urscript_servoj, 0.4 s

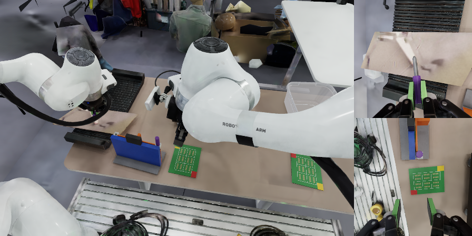R joints 48 -3 10 -114 5 121 -26, 297 97 222, 2 18 -98, 99 -11 0, 49. L joints -26 -33 26 -153 41 131 -34, 425 460 138, 24 26 -94, 17 -96 -22, 14. Camera -113 37 798, 64 11 -76, 17 -99 0
servoj([0.8368, -0.0447, 0.1823, -1.9902, 0.0825, 2.1103, -0.4485]) # right
rq_move(112) # right
servoj([-0.4528, -0.5743, 0.4517, -2.6760, 0.7113, 2.2837, -0.5957]) # left
rq_move(216) # left

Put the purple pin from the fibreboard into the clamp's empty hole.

rq_move(111) # right
servoj([-0.6047, -0.2713, 0.4090, -2.2140, 0.2983, 1.6431, -0.3792]) # left
rq_move(255) # left
